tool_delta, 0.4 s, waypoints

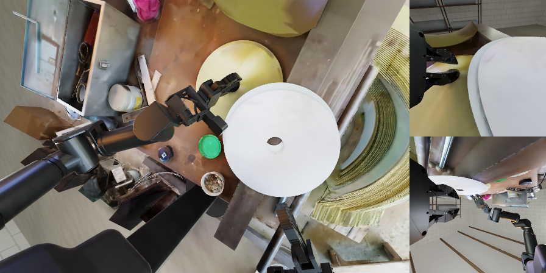R 12 516 -256, -46 0 89, -1 -100 0, 27. L -157 640 130, 49 75 45, -55 66 -50, 21. Camera 707, -39 91 -11, 92 40 0

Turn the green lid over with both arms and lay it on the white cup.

R500500500500500500501 L505513441484499491501
